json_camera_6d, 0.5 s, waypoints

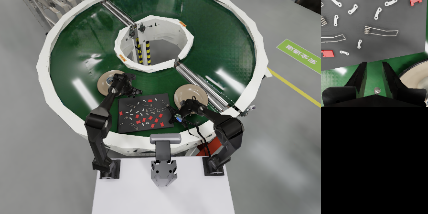R 64 93 1042, -44 45 78, -65 -75 7, 0. L -185 -72 1062, 6 28 96, -99 -9 9, 23. Camera 997, 0 -46 -89
{"right": {"position": [0.064, 0.093, 1.042], "rotation": [-0.616, 0.479, -0.625, -0.654, -0.753, 0.067], "gripper": 0.000}, "left": {"position": [-0.185, -0.072, 1.062], "rotation": [-0.108, 0.956, -0.274, -0.992, -0.087, 0.090], "gripper": 0.023}}

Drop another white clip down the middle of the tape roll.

{"right": {"position": [0.065, 0.099, 1.052], "rotation": [-0.623, 0.477, -0.620, -0.654, -0.753, 0.079], "gripper": 0.000}, "left": {"position": [-0.155, -0.035, 1.068], "rotation": [-0.398, 0.864, -0.308, -0.916, -0.357, 0.183], "gripper": 0.023}}
